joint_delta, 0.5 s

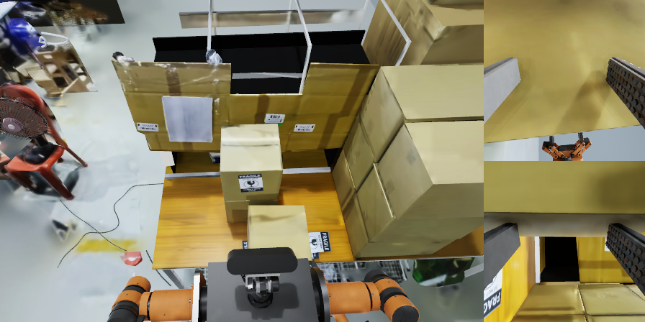R joints 46 -75 -90 -98 -17 -41 -66, 222 -246 177, 93 38 1, 0 -2 100, 73. L joints -51 -72 153 -113 -33 -26 -27, 243 23 178, 72 -69 5, -8 -1 100, 73. Camera -146 42 1503, 57 -1 -82, -4 -100 -1

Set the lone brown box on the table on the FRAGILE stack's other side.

R592517371480394580549500 L571624440468550382398499
